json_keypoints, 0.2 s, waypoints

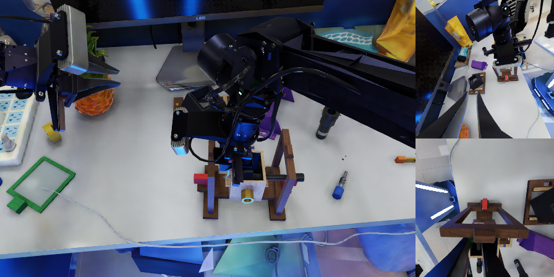R 362 -118 133, 4 19 -98, 96 -27 -1, 18. L 462 36 277, 11 -89 -44, -90 10 -43, 16. Camera 71 -12 607, 59 -15 -80, -25 -97 0
{"right": {"points": [356.4, -140.0, 251.0, 343.6, -112.7, 133.3, 379.8, -122.8, 133.0]}, "left": {"points": [448.7, 143.0, 329.2, 445.4, 37.6, 269.2, 478.0, 34.0, 284.6]}}

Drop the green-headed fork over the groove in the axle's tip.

{"right": {"points": [355.5, -143.8, 246.0, 351.8, -117.7, 128.5, 371.1, -122.9, 128.5]}, "left": {"points": [449.4, 143.1, 328.8, 445.8, 37.8, 268.3, 478.9, 34.1, 284.2]}}
